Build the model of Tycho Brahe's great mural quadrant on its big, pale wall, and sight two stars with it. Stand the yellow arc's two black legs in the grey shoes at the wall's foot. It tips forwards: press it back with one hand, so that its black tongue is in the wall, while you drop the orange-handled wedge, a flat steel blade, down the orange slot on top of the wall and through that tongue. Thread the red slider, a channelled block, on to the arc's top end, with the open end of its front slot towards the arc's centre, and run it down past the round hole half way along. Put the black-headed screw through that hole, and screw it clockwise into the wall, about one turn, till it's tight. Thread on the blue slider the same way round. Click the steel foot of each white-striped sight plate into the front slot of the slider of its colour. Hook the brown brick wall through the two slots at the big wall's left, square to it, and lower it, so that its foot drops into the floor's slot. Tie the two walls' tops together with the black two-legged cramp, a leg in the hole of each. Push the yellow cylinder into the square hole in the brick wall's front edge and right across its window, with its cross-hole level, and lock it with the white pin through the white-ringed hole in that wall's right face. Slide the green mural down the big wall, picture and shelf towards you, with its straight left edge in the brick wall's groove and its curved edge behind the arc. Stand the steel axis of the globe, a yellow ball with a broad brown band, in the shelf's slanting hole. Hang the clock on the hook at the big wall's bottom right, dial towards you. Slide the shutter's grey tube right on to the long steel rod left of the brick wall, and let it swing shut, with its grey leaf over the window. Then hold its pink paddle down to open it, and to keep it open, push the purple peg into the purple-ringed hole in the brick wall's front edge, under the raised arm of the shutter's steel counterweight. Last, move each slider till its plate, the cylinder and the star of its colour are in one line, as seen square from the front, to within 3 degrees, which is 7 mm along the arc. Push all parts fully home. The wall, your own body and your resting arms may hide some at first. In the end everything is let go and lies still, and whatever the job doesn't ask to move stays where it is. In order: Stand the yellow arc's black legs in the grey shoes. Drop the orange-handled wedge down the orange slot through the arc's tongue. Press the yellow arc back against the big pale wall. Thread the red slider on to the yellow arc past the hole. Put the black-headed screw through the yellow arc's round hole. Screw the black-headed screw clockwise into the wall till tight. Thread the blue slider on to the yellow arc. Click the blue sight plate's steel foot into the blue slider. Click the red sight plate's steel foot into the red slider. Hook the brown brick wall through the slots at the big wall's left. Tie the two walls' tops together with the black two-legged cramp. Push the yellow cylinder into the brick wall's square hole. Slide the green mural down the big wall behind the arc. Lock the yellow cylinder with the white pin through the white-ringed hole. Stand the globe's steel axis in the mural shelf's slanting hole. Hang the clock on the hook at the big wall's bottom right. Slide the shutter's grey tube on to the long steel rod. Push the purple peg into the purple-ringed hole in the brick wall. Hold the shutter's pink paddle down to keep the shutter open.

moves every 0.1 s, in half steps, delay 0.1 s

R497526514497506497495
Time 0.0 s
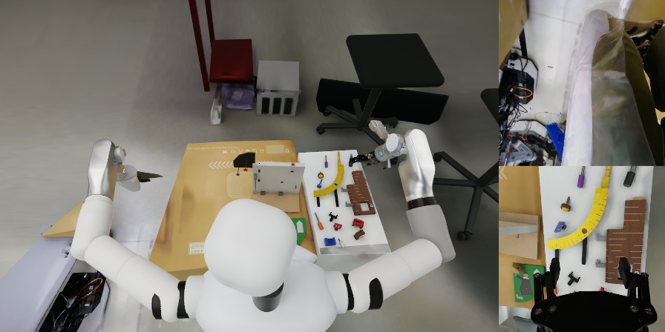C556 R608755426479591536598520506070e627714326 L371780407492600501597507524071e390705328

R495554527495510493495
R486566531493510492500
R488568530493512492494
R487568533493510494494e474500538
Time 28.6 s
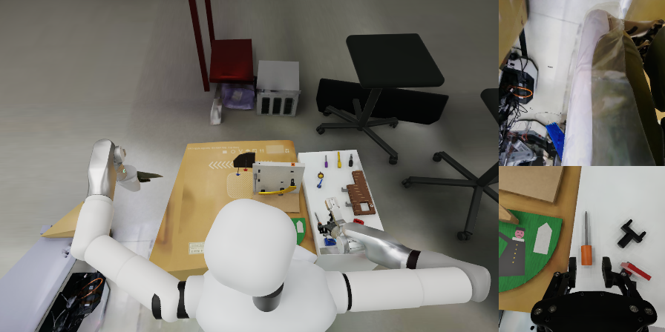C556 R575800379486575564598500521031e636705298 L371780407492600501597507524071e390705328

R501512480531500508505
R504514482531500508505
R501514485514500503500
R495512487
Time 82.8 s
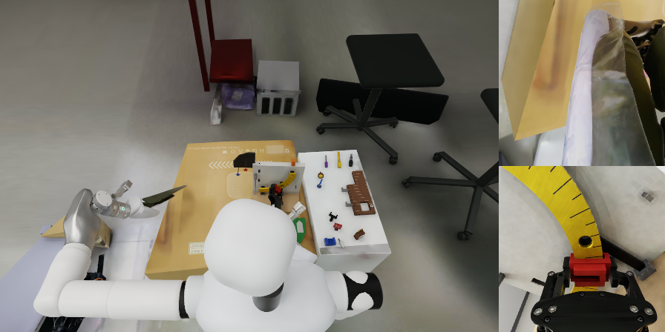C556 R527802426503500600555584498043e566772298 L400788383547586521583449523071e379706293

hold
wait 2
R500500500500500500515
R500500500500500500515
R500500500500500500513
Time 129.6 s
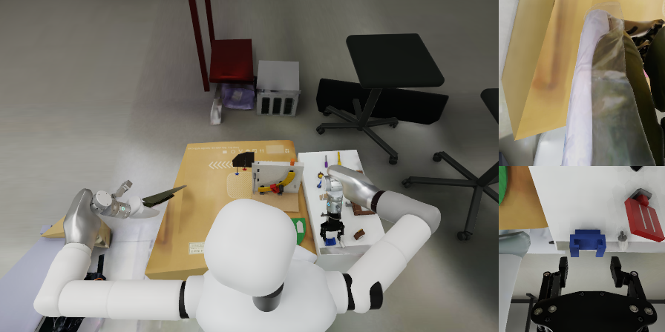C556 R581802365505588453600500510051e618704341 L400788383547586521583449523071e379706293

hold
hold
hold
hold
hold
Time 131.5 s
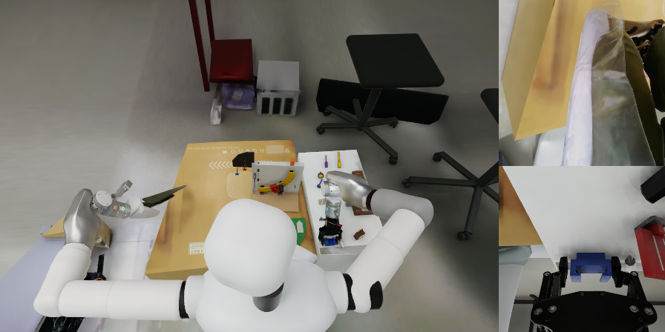C556 R580811364503588453600501507051e614702345 L400788383547586521583449523071e379706293

R500500500500500500460
R500500500500500500460
R500500500500500500460
R500500500500500500460
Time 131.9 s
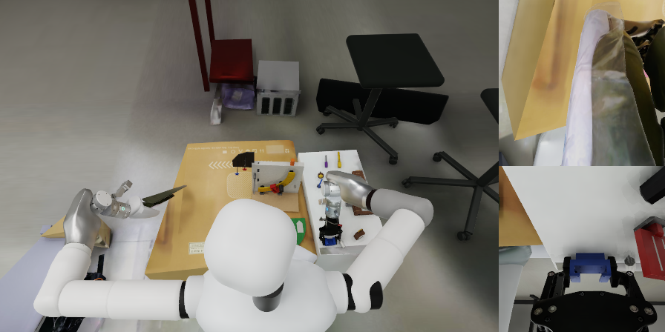C556 R580811364503588453600501507043e614702345 L400788383547586521583449523071e379706293

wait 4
R502492499
R500484500
R501486502517500500490
R501490502533500503490
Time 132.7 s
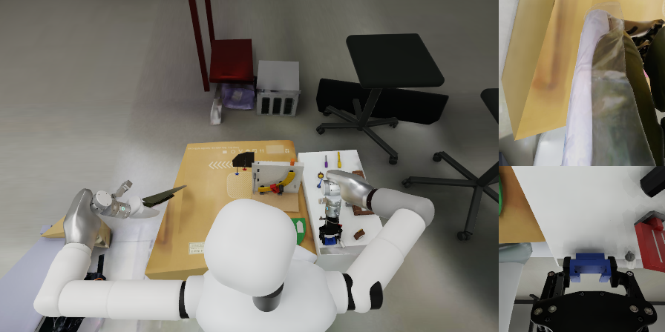C556 R580809365504590457600500508043e616701342 L400788383547586521583449523071e379706293

R501490497538500505490
R502490499538502505490
R499492498536502504490
R499492498537500503490
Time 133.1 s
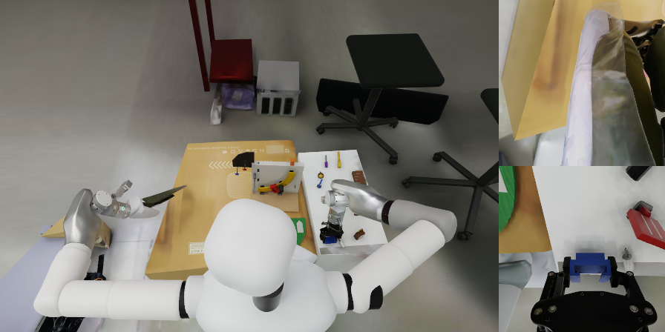C556 R580808365501599484600500508043e626699330 L400788383547586521583449523071e379706293

R499494498538500505490
R500494496536502506490e538518418
R500496496536502504490
R500498494536502504490
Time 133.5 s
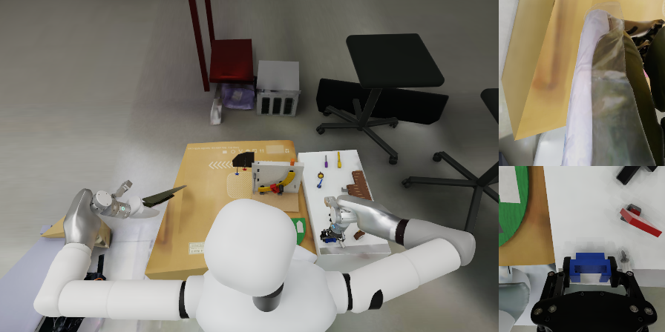C556 R580807366499599513600500508043e633700316 L400788383547586521583449523071e379706293

R500500494536500504490
R500504489536500504490
R502506489536502504490
R501506487536502504490
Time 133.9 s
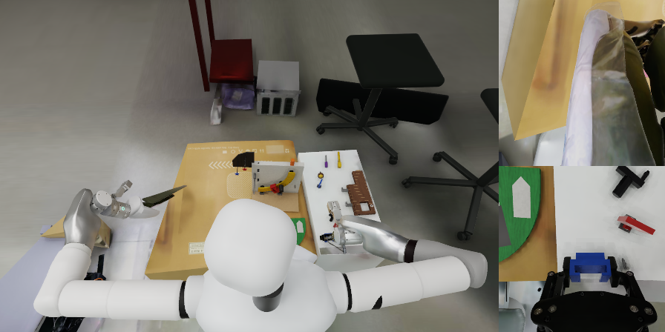C556 R579806368496591541600501509043e636702304 L400788383547586521583449523071e379706293

R502508489533502503490
R502510489533500503490
R502512489535500502490
R501514487533500503490
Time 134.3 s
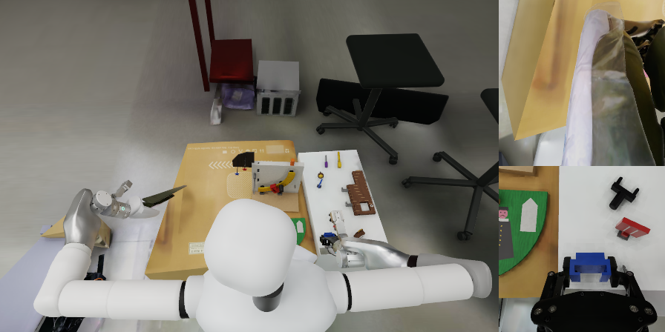C556 R579806369494575566600500508043e636704301 L400788383547586521583449523071e379706293

R500516487533500503490
R498516490533500503490e492544524
R496520489533498503490e489556521
R498518488535500502490
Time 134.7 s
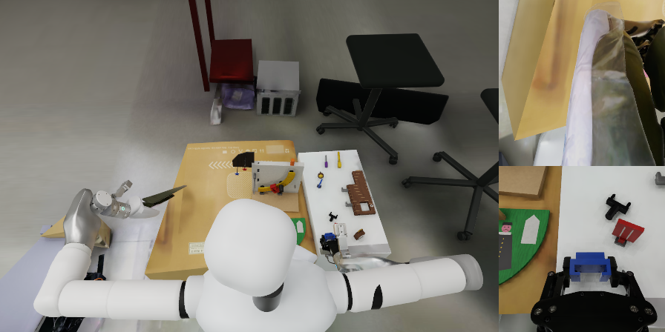C556 R579807369493554584600500508043e635710306 L400788383547586521583449523071e379706293

R498520488517500500490
R493520492
R498510501
R500508500
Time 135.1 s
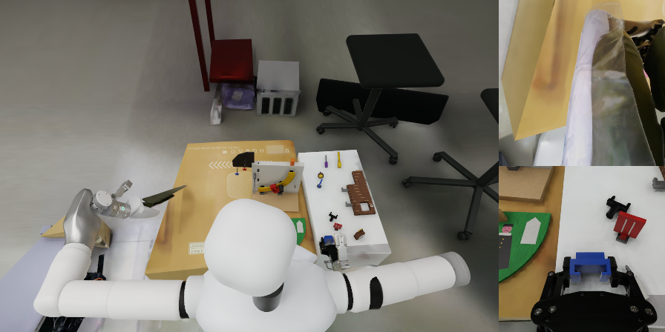C556 R579810367493548588600500508043e633716309 L400788383547586521583449523071e379706293

R500504500
hold
R500500500500500500516
R500500500500500500516
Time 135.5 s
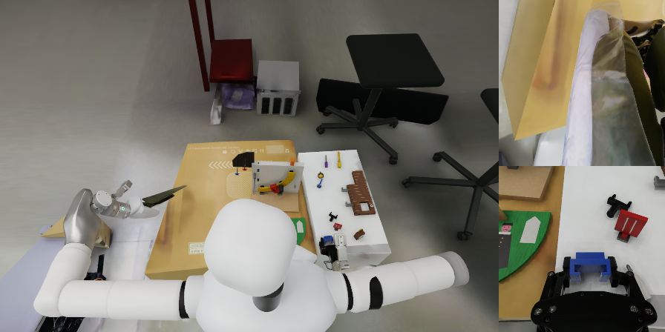C556 R579810367493548588600500508043e633717309 L400788383547586521583449523071e379706293

R500500500501500502514
hold
hold
hold
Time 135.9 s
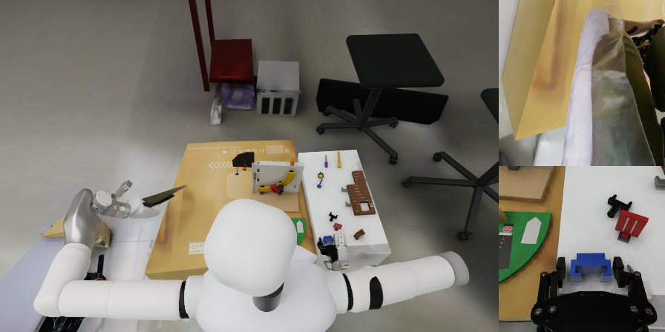C556 R579810367493548588600500508057e633716309 L400788383547586521583449523071e379706293

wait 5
R502500499484500497500
R501498497467500497500
R501488504465500498500
R504486505466500496500
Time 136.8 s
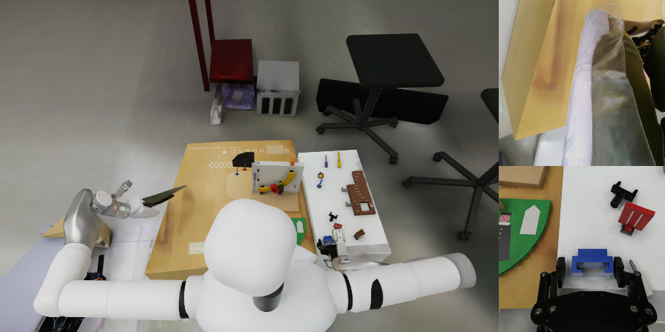C556 R578811366493564576600501509057e635711306 L400788383547586521583449523071e379706293

R505488507466500496500
R501486508465502498500
R502486510467502497500
R500486511467500497500
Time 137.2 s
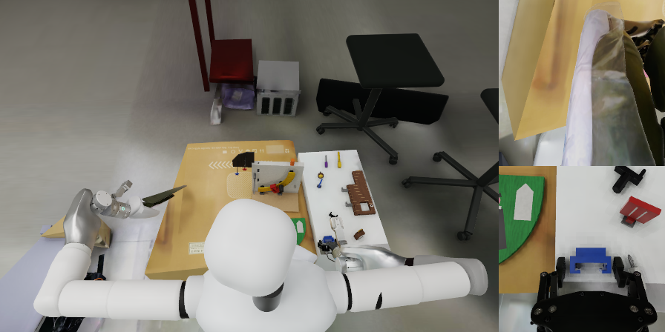C556 R579811365495583555600500509057e636705302 L400788383547586521583449523071e379706293

R500488511467500497500
R498488511467500497500
R497492510465500498500
R498494511465500498500
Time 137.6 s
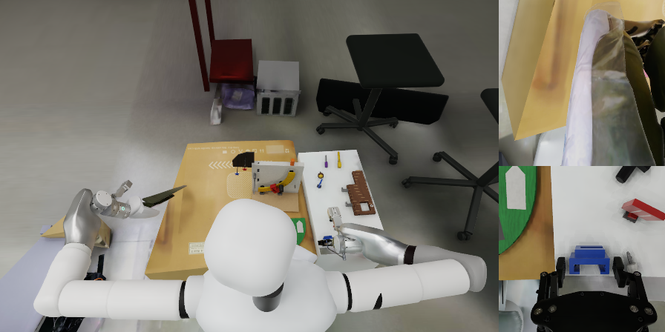C556 R579810364497595530600501508057e635704307 L400788383547586521583449523071e379706293

R498494511467498497500
R495494510467498497500
R496496508464500496500e481514556
R497498510464500496500e476516560
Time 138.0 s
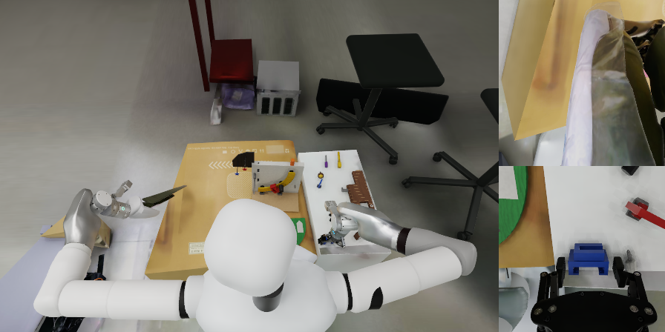C556 R580809365499600504600500508057e632705317 L400788383547586521583449523071e379706293

R495504504463498499500
R494502502463498499500
R496500508464500496500
R498502505464500496500
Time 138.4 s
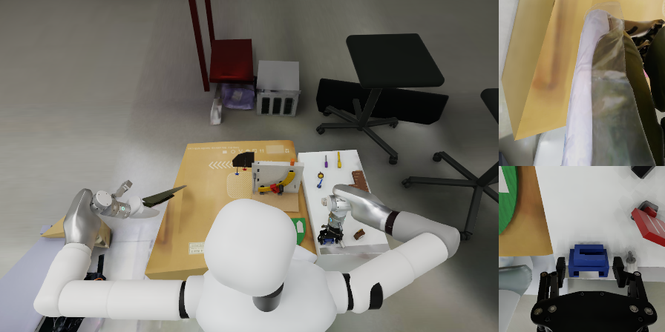C556 R579810364500597476600502508057e626707329 L400788383547586521583449523071e379706293

R497504503463498497500
R497504503463498497500
R497504503480500497500
R498508501495500498500e479484525
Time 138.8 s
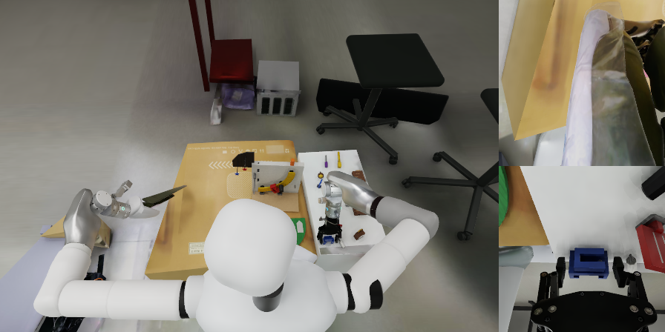C556 R579810365502589455600502508057e618709340 L400788383547586521583449523071e379706293

R499504496497500499460e489480515
R503498501499498498460
R500498500500500500460
R500498500500500500460
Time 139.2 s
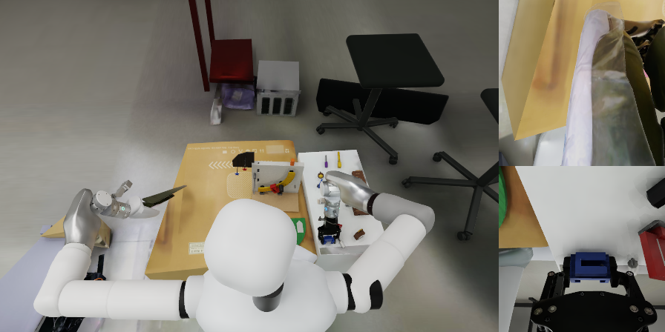C556 R579811365503589454600501508043e616707342 L400788383547586521583449523071e379706293

R500498500500500500460
R500498500500500500460
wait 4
R500476500
R498454501
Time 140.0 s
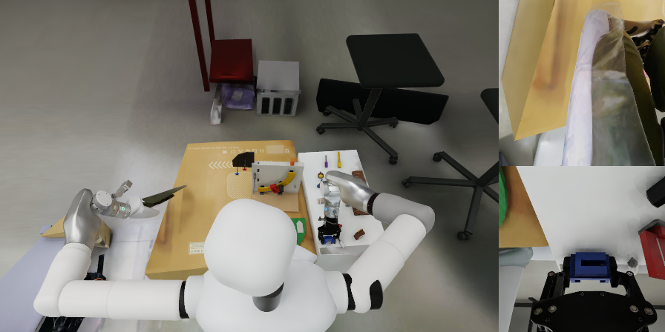C556 R579810364503589454600501508043e616706342 L400788383547586521583449523071e379706293

R496454508500492500490
R494464513500484500490e482462520
R495482510500488500490e482470520
R498492507
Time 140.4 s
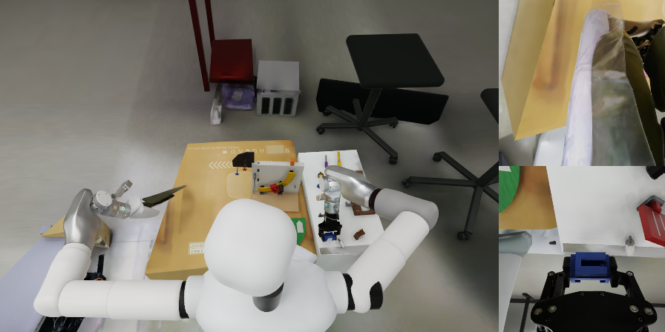C556 R578802366505589454599502515043e616701343 L400788383547586521583449523071e379706293

hold
hold
hold
R493490511497484499490
R487478522496466500490
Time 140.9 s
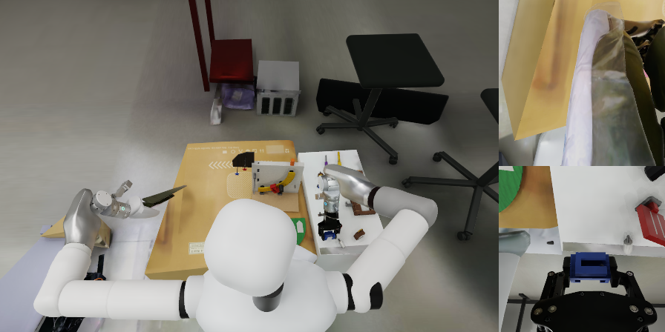C556 R578802366507588453598502519043e613699345 L400788383547586521583449523071e379706293

R481476530497460499490
R483480528497462499490e448468539
R484482525497464499490e446464537
R487480528497466499490
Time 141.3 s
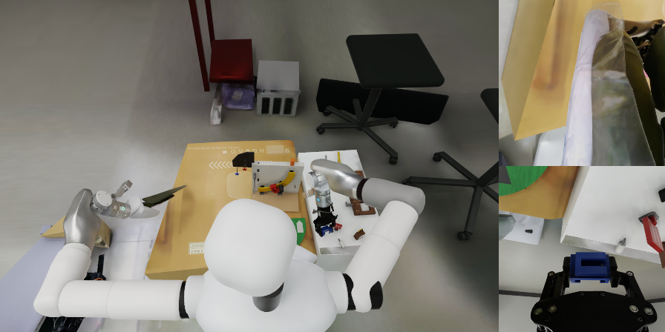C556 R574797371520587455589503546043e605695352 L400788383547586521583449523071e379706293

R485482527497466499490
R486484526497466499490
R485482527497464499490
R486482526497466499490
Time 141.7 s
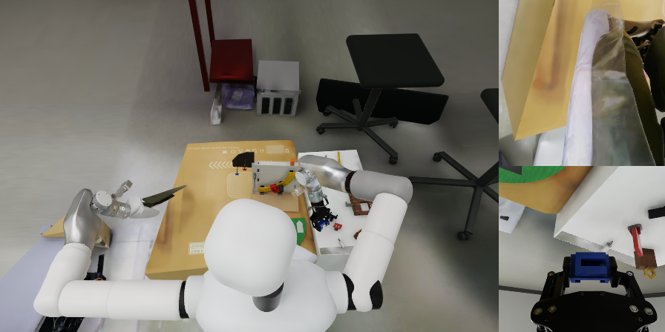C556 R572794376531586459575505566043e596691356 L400788383547586521583449523071e379706293

R484482525497466499490
R486482525497466499490
R485482527497464499490
R485482529497464499490
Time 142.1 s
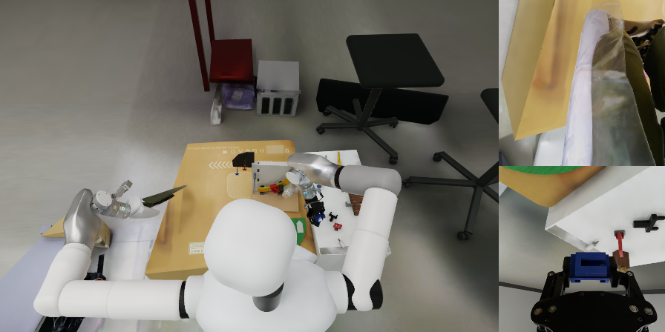C556 R568790381540585466556507583043e588687359 L400788383547586521583449523071e379706293

R485482527497466497490
R486482526497466497490
R485480527497464499490
R485480527497466499490
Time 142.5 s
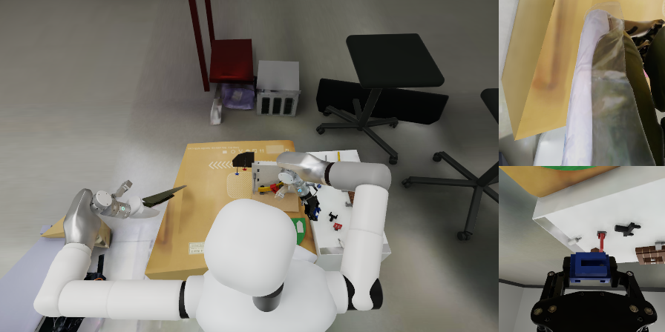C556 R566787386548584475533510594043e582684361 L400788383547586521583449523071e379706293

R484482525497466499490
R484482525498466501490
R482482526496464501490
R479482525496464501490e470474499
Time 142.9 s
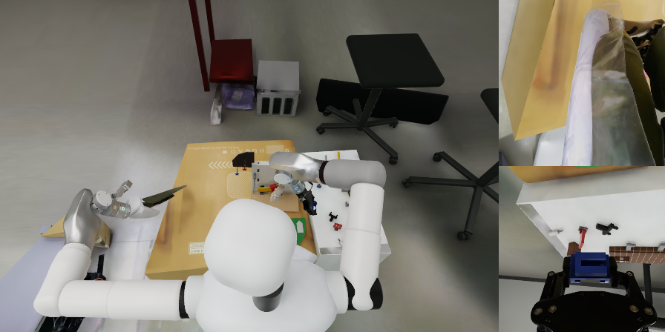C556 R563783391553583485508512599043e577681361 L400788383547586521583449523071e379706293

R479482525498466501490e467472497
R485480527499466498490
R484482525497466499490
R481482524496464500490
